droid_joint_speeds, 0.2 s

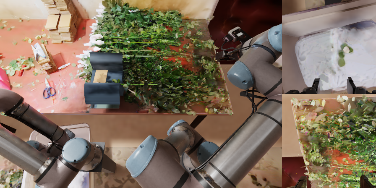R joints 45 -127 110 -95 -70 -40, 378 -365 1214, 50 -1 -87, 1 100 -1, 88. L joints 149 -31 152 -216 -88 -28, 23 623 577, 1 10 -100, -100 3 0, 48. Camera -127 3 1795, 47 2 -88, 4 -100 0

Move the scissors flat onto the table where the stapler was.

[0.00, 0.00, 0.00, 0.00, 0.00, 0.00, 0.00, -0.26, -1.48, 0.16, 1.24, 0.03, 0.12, 0.45]
